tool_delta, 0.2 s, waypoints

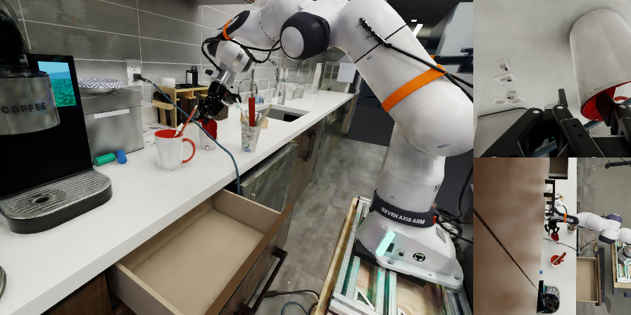R -118 251 931, -35 82 -45, 70 -8 -71, 36. Camera 554, 4 40 92, 100 -9 0

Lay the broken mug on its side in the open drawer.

R499502508501499497499
